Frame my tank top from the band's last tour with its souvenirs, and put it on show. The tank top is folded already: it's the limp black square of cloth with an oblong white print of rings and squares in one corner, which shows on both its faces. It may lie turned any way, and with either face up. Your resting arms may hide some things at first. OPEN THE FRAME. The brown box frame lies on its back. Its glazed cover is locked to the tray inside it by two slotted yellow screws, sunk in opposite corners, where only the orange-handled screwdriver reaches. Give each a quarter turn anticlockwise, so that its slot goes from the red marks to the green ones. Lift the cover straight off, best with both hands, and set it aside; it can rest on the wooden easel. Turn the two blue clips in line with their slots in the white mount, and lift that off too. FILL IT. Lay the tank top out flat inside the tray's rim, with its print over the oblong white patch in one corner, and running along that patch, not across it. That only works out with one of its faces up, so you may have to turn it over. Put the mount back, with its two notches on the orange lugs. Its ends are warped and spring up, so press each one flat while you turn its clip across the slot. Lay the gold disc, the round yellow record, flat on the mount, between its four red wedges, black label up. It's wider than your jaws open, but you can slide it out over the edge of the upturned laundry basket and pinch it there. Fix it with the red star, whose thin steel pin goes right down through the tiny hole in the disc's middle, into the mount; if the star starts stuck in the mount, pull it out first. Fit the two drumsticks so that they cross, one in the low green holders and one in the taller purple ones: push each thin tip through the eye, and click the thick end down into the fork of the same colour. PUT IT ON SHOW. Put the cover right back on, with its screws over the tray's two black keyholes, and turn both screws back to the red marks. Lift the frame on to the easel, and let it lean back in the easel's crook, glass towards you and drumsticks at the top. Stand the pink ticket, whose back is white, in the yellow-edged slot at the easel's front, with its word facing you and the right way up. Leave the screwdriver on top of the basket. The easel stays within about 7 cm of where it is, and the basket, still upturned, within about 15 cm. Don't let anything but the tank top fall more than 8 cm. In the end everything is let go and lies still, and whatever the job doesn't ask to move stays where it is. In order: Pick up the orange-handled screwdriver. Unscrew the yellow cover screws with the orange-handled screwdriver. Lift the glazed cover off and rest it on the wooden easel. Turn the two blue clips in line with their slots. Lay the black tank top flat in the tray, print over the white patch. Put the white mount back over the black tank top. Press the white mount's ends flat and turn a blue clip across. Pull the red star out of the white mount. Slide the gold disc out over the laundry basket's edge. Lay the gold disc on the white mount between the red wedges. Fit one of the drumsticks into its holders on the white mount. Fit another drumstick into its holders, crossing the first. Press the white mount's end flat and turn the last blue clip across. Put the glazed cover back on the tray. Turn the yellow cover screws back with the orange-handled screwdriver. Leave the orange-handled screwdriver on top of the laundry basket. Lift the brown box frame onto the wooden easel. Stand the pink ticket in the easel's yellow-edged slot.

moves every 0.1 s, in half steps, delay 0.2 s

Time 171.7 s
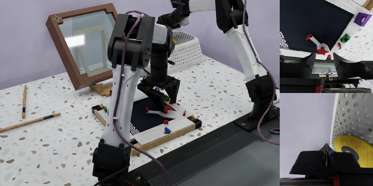C530 R516628615454563562537577449000 L523649483502600501564498577065

R500506500 L500522488494498502500
R500506500 L500520488494498502460
R500506500 L502516492496500502460
R498506500 L502510496498500502460
R500506500 L502510496498500502460
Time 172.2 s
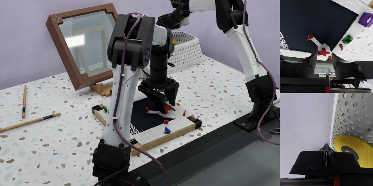C530 R516628615454564562538577449000 L523651482501600500563499577041

R500506500 L502510496496500502460
R500506500 L502510496498500502460
R498506500 L502508496
R500506500 L502508496
R500504500 L502508496
R500504500 L502508496
R500504500 L502508496
R500504500 L502508496
R500504500 L502506496
R500504500 L502502498
R498500504502500502500 L502498498500502500490
R496494506504500504500 L502496498
R494508506 L502492498
R494516506504500502500 L502492496
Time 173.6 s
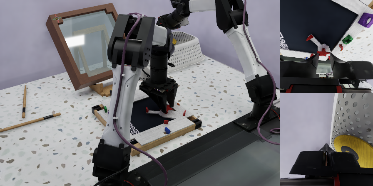C530 R516628615454564562538577449000 L523651482501600500563499577041

R494524506 L502490496
R494520506502500502500 L502488496
R494514508 L502488496
R492510508 L502482498
R494508508 L502476498
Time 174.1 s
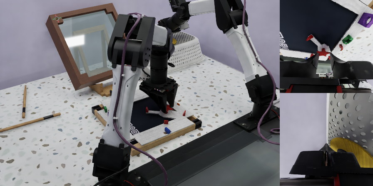C530 R516634615455565561538576448000 L523651482501600500563499577041

R494504508 L502476498
R494506506 L504472500504502498490
R494508506502500502500 L504466502
R494508504 L504466502
R496506504 L504466502
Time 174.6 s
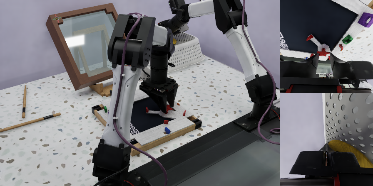C530 R516635615454565561538576448000 L523651482501600501563499577041

R496506504 L504466502
R496506502 L504466502
R496506502 L502468502
R496506502 L502474504
R496506502 L500480504
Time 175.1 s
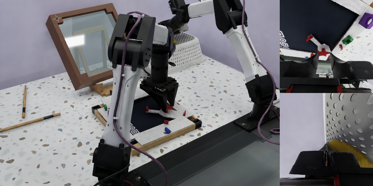C530 R516635615454564562538577448000 L523649482500600500564500577041

R498506500 L500484504
R498506500 L500486504
R498506498 L500488504
R500506498 L500492506
R500506498 L500498506
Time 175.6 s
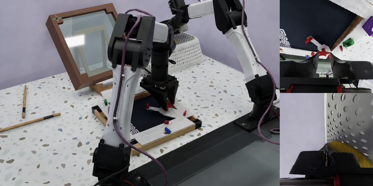C530 R515635616454563562537578449000 L523647481501600501564499577041

R500506496 L500502506
R500506498 L498504506
R500506496 L498504506
R500506498 L498504504
R500506498 L498504502
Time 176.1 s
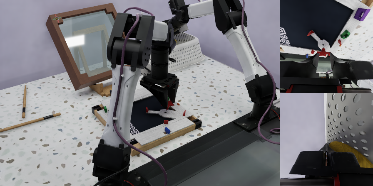C530 R515635616454563562537578449000 L524646481502600501564498577041

R500506498 L498504502
R500506498 L498504502
R500506498 L498504502
R500506498 L498504502
R498498500500500500500 L490486496
R498492502502500502500 L482468490502502500490
R504494492 L462466468
R510494484 L444466450
R512494482 L446478446
R520496472 L444492438496502502490
R526498464494500494500 L444506434494504504490
R526498464492500494500 L452514440492504504490
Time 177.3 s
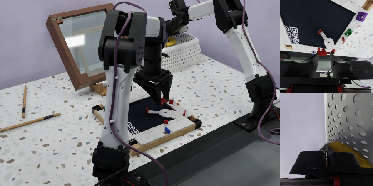C530 R515635616452559565534581452000 L516639476503600506563494577041

R530498460492498492500 L446508440494504502490
R532498460494498492500 L446502446
R532500460494498492500 L450506444494504502490
R532500462492498492500 L456506448494502502490
R530500468494500492500 L466508454
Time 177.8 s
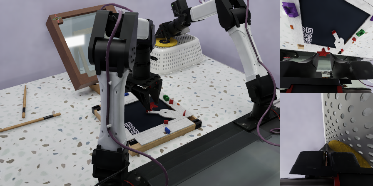C530 R517635612452560565534580451000 L506639466502600504564496577041

R530500468494500492500 L466512452492500502490
R530500468494498492500 L470512456494498502490
R530500472494500492500 L474510462494498500490
R526500476494500492500 L482512468494500500490
R526502472492498492500 L488514476492500502490
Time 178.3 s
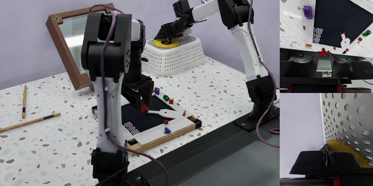C530 R518635609452559564534580451000 L500638461502600505564495577041

R530502470492498492500 L494516478492502502490
R532504466492500492500 L496516480492502500490
R534504464490500492500 L496516480492502500490
R532504468492500492500 L496516480492500500490
R528504474492500492500 L498514482492500500490
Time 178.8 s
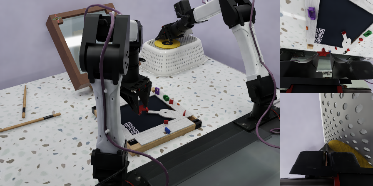C530 R519635608452560564534580451000 L499637460502600505564495577040

R528504478492500492500 L500508490
R526504480492500492500 L500502496
R526504480492500492500
R526504480492500492500
R524504482492500492500
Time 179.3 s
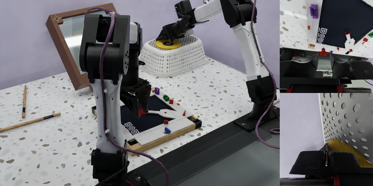C530 R520635606452560564534580451000 L499639458502600502564497577040

R520504488494500492500
R514504494496500494500
R508504498
R506504500
R504504502
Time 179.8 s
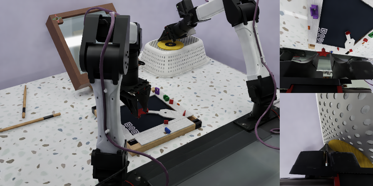C530 R522635604453563562537578449000 L499639458502600502564497577040

R502502502
R502502502
R502502502
R502502502
R502502502
R502502502
R502504502
R502504502
R502504502
R508502494
R516500486500500500500
R520502480
R518500480
R512500482
R508502484
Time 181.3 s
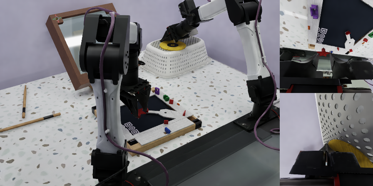C530 R526635601454564562538577449000 L499639458502600502564497577040

R506502486
R506502484
R504504484
R502504486
R498502492
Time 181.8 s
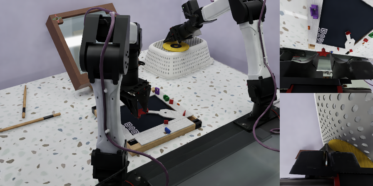C530 R529635599455563563537577449000 L499639458502600502564498577040

R494502494
R492504496
R492504496
R492504496
R492504496
R492504496
R492502496
R492502496
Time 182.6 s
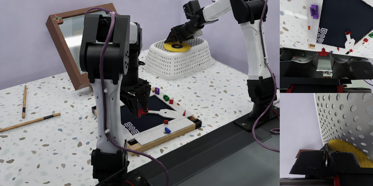C530 R529635598455563563537577449000 L499639458502600502564498577040

R494502496
R494502496
R494502498
R496502498
R496502498
R496504498
R496504498
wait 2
R498514488490490494500
R496524476482480488500
R496520480476482484500
R496516484470486478500
R496514486470490476500
R498512488470494474500
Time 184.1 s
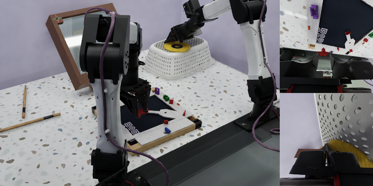C530 R529636598454569556543573447000 L499639458502600502564498577040

R498510490472496474500
R500508492474496472500
R494504500482498476500
R490498506490498480500
R486494512498500484500
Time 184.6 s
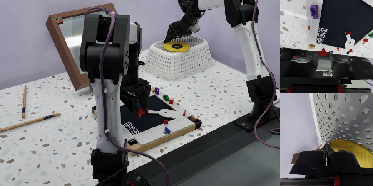C530 R529636598459581542552559438000 L499639458502600502564498577040

R486494514502500488500
R490496508504500488500
R496498504504502490500
R500500500502502490500
R502500498500502490500
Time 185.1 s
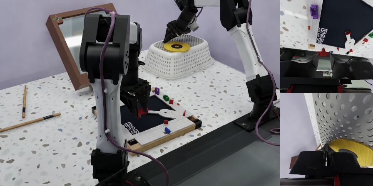C530 R528636598464586536556551435000 L499639458502600502564498577040

R504500496500502490500
R506500496500502490500
R506500496500502490500
R506500496500502490500
R506500496500502490500
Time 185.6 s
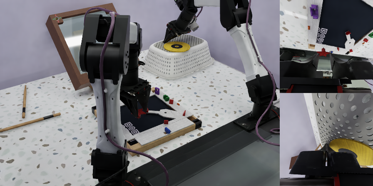C530 R528636598464586536556551434000 L499639458502600502564498577040

R504500496500502490500
R504500496500502490500
R504500500502502490500
R502500502502502494500
R500500504
R500500506
R500500506
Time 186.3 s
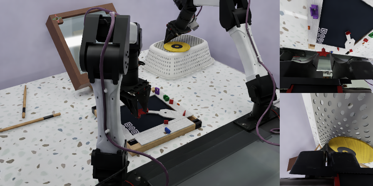C530 R529636597468588535558548434000 L499639458502600502564498577040

R500500504
R500500504
R500500504
R506502498498502498500
R512504490494502496500
R516504484492502496500
R522504478490502494500
R520504478490502494500
R524504474486502494500
R530504470484504492500
R530504468484504492500
R532504466484504492500
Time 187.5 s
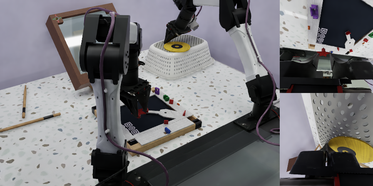C530 R529636596469588534558547433000 L499639458502600502564498577040

R534504464484504492500
R536504464482504492500
R534504464482504492500
R530504466484502492500
R530502468486502492500
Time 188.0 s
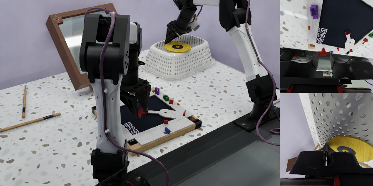C530 R530636595470589533558545432000 L499639459502600502564498577040

R530502470486502492500
R528502472486502494500
R528502472486502494500
R528502474488502494500
R526502476488502494500
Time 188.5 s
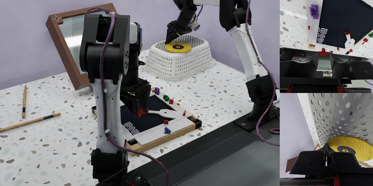C530 R530636594470590532559543432000 L499639459502600502564498577040

R520502482490502496500
R516502488494502498500
R512502492
R510502494
R508502496
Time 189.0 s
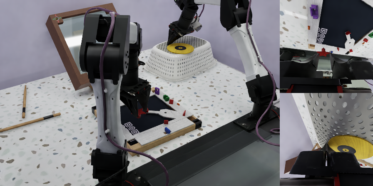C530 R533636592472592528559539430000 L499639459502600502564498577040

R506502498
R506502500
R504502500
R504502500
R504502500
R504502500
R504502500
R504502500
R504502500
R504502500
R504502500
R504500496496502498500
R506498494494502496500
R494476514504500502500
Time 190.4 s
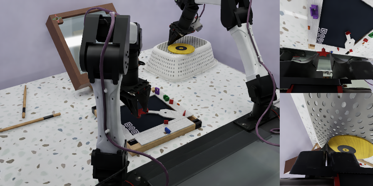C530 R533636591473592527559539429000 L499639459502600502564498577040

R478454538516498508500
R474434542530496520500
R474416536542494528500
R484404520550492534500
R492390510554492538500
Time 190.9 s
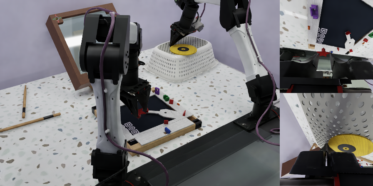C530 R535636588475594524561534428000 L499639459502600502564498577040

R500388504554492542500
R502388510556494546500
R504388510558494546500
R506388508560494548500
R490388522558492544500
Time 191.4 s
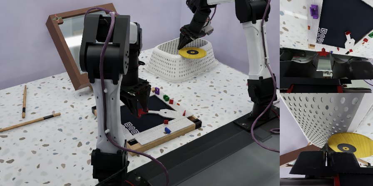C530 R546635575470591528559541430000 L499639459502600502564498577040

R492390520558492542500
R496394516558490540500
R498404510554490538500
R508390506562492540500
R510374512570492544500
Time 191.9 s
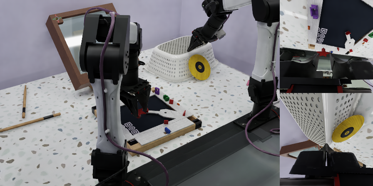C530 R555634565462586535554551434000 L499639459502600502564498577040

R500380522568492540500
R496386530572492542530
R490400536576492544530
R486424536574490544525
R480424544574490544500
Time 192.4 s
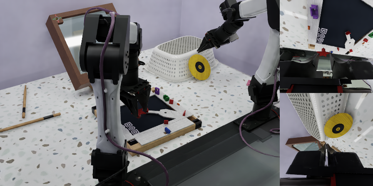C530 R562631558455576547547565440016 L499639459502600502564498577040

R468412560578490544500
R464408562580490544500
R466402560578492544500
R466400560578492542500
R468396558576492542500
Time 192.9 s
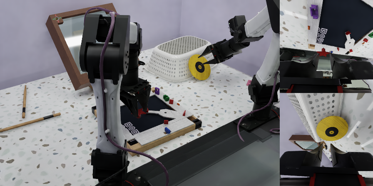C530 R564641556446560559536580451029 L499639459502600502564498577040

R468394556574492540500
R468390552574490540500
R468386548574490538500
R470386544574488536500
R472384538574488536500
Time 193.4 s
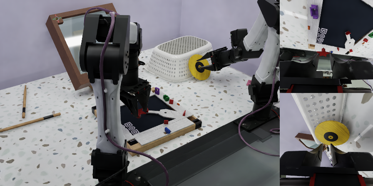C530 R562646559441545567524589461029 L499639459502600502564498577040

R474388534568488530500
R476390530560488526500
R478392526556488522500
R480398524550488520500
R480410520546488518500
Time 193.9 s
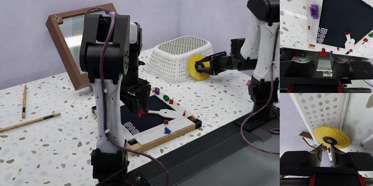C530 R561647561438533571516594470029 L499639459502600502564498577040

R482416518542490518500
R482422516540490516500
R484420516540490516500
R484416516540490514500
R484414518540490514500
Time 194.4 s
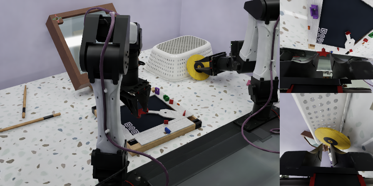C530 R560648561437531572514595472029 L499639459502600502564498577040

R484414516540490514500
R484412518540490514500
R484412516540490512500
R486414518538492512500
R488420518538494510500
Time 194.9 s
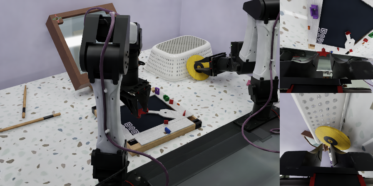C530 R560647561436529571513595473029 L499639459502600502564498577040

R490424520536496508500
R494432520534498506500
R496444516528498504500
R498456512522500504500
R500468506516500502500
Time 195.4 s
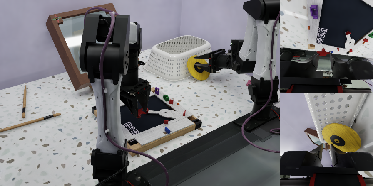C530 R559642562433521571510598480029 L499639459502600502564497577040

R500480504510500500500
R500490502
hold
R502504502
R502508500
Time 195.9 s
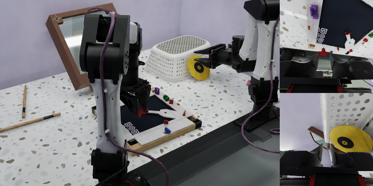C530 R558636563432514572509599489029 L499639459502600502564497577040

R502508500
R500508500
R500508500
R500508500
R500508500
R500508500
R500508500
R502494492488500498500
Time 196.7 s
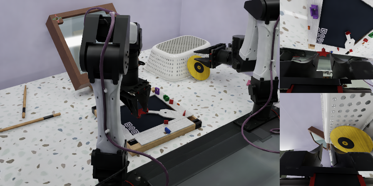C530 R558636564432514573509599490029 L499639459502600502564497577040

R506484484478500498500
R510456484482502494500
R514434486492504490500
R512454490494504478500
R510484488492506468500
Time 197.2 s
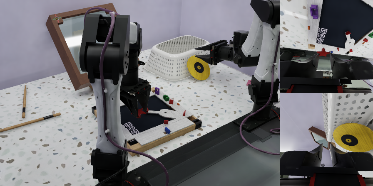C530 R559627562433515573511599489029 L499639459502600502564497577040

R508514488490508456500
R504528488490510450500
R500530486492510444500
R498528486496508440500
R502528488498510438500
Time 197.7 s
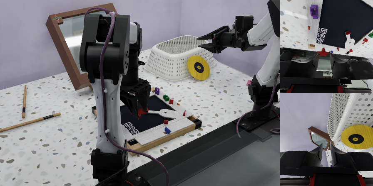C530 R560621561439526575531595492029 L499639459502600502564497577040

R506528488500510438500
R508528488500512438500
R512524488502512438500
R512518488502512438500
R514514490504512438500
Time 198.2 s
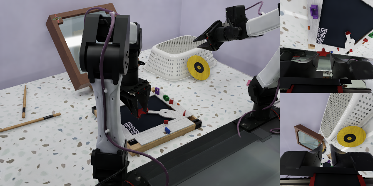C530 R557622559452542577560580494029 L499639459502600502564497577040

R514512490506514438500
R516514490506514438500
R518516490506514438500
R518518492504516436500
R518520492504516436500
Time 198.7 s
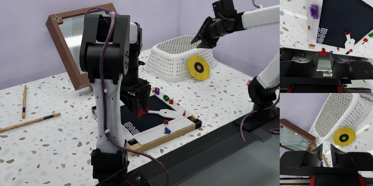C530 R556621557468550580582557497029 L499639459502600502564497577040

R518520492504516436500
R522518490506514436500
R522516490508516436500
R522514490508514436500
R520512490508514436500
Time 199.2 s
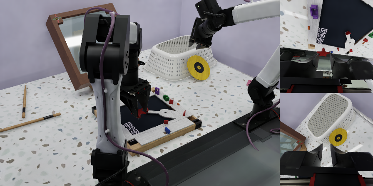C530 R554624555488555583596527497029 L499639459502600502564497577040

R522512490510514436500
R522510488510514434500
R522510486510514434500
R522508486512514434500
R524508484512514434500
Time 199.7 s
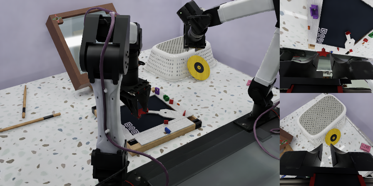C530 R552626553507553585600494496029 L499639459502600502564497577040

R526508482514514434500
R526506482514512434500
R526504482516512434500
R524504482516512438500
R518506484518512440500
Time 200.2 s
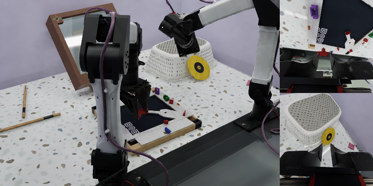C530 R551631551526545585592461493029 L499639459502600502564497577040

R512518488518512448500
R506530492516512454500
R508536496514512466500
R512534498514512476500
R514528500514512484500
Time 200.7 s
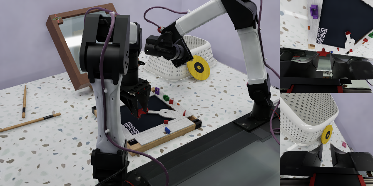C530 R549640550542536583579440487029 L499639459502600502564497577040

R512520500514510488500
R510514502514508488500
R514502502512504486500
R514498502512502486500
R514496504510500486500
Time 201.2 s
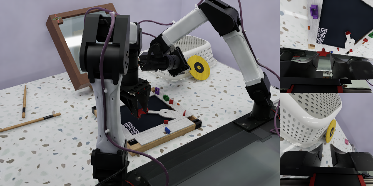C530 R549648550549534580576438480029 L499639459502600502564497577040

R512498504510500484500
R512500504508500484500
R510502504508498482500
R512502504508498482500
R512496504508498484500
